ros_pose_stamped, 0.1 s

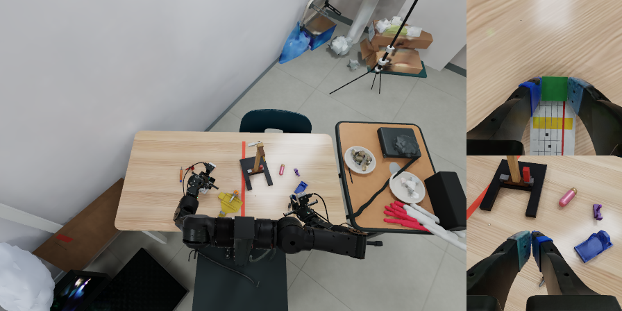R 231 -229 173, 80 37 -47, 42 -91 1, 0. L 365 177 13, 44 -26 -86, -51 -86 0, 23. Camera -160 24 1328, 46 2 -89, 4 -100 0
right_pose: {position: {x: 0.2309, y: -0.2289, z: 0.1734}, orientation: {x: -0.837, y: -0.186, z: -0.503, w: 0.108}}
right_gripper: {position: 0.0000}
left_pose: {position: {x: 0.3646, y: 0.1773, z: 0.0129}, orientation: {x: 0.930, y: -0.256, z: 0.255, w: 0.068}}
left_gripper: {position: 0.0225}

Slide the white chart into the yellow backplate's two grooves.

right_pose: {position: {x: 0.2307, y: -0.2289, z: 0.1732}, orientation: {x: -0.837, y: -0.186, z: -0.503, w: 0.108}}
left_pose: {position: {x: 0.3635, y: 0.1822, z: 0.0120}, orientation: {x: 0.932, y: -0.252, z: 0.251, w: 0.067}}
left_gripper: {position: 0.0000}
